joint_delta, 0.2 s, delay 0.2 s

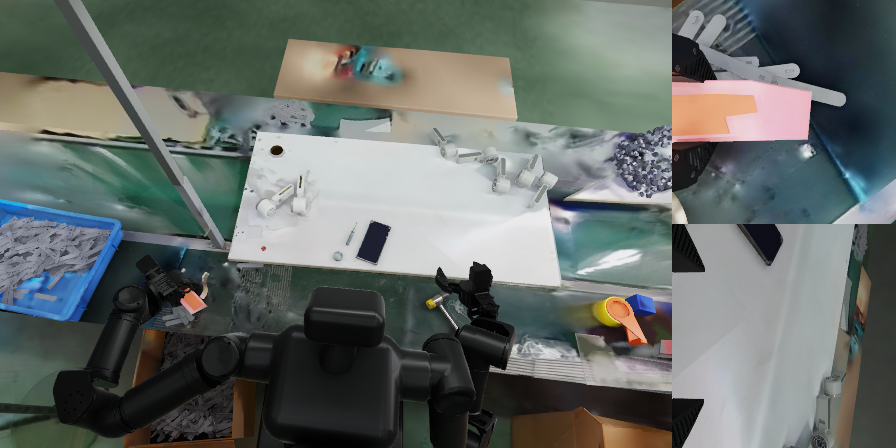R joints 27 -11 -35 -156 -4 68 42, 382 -353 123, 81 18 -56, 25 -97 5, 108. L joints 70 54 61 -119 144 37 69, 227 522 12, 9 7 -99, 78 -62 2, 48. Camera -113 2 1251, 47 3 -88, 9 -100 1

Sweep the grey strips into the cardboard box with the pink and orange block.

L522424521508527413532487
